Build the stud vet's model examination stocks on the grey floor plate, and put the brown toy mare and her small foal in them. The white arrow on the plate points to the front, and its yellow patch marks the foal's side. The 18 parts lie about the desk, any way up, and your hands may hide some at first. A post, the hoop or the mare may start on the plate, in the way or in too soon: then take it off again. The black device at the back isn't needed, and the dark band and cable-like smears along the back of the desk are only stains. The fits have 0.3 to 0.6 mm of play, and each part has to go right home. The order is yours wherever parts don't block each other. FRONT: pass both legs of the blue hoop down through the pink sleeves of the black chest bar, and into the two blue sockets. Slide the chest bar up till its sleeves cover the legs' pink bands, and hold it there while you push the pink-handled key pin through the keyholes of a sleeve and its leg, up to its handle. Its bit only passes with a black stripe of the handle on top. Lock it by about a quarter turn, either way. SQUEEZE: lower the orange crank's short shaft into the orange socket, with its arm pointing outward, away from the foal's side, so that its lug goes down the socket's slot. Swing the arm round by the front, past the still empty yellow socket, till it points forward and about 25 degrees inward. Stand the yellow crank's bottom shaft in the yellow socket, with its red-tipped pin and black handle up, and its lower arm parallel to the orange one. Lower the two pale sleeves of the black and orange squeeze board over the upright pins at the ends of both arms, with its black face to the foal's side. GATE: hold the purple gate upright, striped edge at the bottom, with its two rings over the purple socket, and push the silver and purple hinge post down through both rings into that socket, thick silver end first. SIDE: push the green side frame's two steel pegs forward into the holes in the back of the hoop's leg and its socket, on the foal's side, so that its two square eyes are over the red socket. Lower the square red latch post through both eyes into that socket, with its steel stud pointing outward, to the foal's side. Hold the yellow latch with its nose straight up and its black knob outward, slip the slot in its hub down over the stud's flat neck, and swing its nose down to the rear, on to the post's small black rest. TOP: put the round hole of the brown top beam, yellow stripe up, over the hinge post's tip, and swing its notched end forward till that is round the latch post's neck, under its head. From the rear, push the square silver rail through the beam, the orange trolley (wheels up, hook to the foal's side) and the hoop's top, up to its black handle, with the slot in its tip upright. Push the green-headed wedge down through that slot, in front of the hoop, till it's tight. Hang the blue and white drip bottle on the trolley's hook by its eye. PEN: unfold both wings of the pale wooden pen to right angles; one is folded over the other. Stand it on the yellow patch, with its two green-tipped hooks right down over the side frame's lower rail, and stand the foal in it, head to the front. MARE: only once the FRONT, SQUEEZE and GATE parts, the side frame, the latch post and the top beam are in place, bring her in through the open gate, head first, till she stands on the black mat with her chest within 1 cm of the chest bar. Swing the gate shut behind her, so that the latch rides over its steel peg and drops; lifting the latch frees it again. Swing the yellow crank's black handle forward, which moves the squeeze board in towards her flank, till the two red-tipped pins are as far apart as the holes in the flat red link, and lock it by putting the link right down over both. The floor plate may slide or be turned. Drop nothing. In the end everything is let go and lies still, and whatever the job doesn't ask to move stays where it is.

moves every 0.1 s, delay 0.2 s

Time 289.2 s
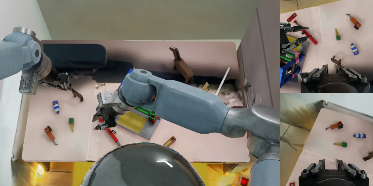C564 R461787356450586495474490596028e580705322 L442766381523596512404521516018e410625315

R502501502e500468520
R502501502e498468519
R502501502e496468518
R501501501e494468517
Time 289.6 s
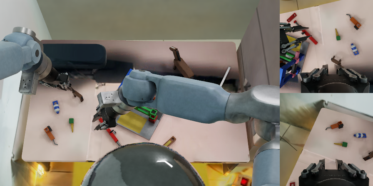C564 R462787356450586495474490596028e580691331 L442766381523596512404521516018e410625315

R501500501e491468516
Re489468515
Re487468514
Re484469513
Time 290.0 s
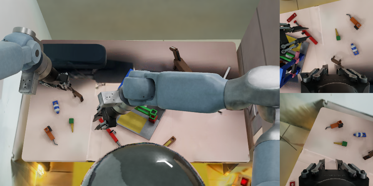C564 R462787357450586495474490596028e577680336 L442766381523596512404521516018e410625315

Re483469511
Re481470510
Re479471509
Re477471507
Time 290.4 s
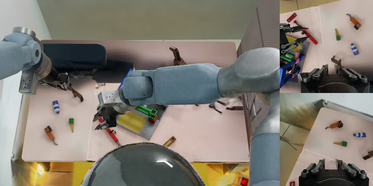C564 R462787356450586495474490596028e569666341 L442766381523596512404521516018e410625315

Re475472506
R501501501e477476504
R501501502
hold
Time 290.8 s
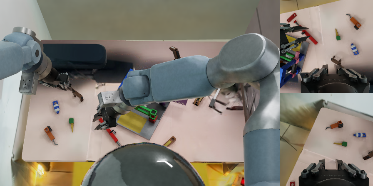C564 R462787357450586495473490596028e562658343 L442766381523596512404521516018e410625315

hold
hold
hold
hold
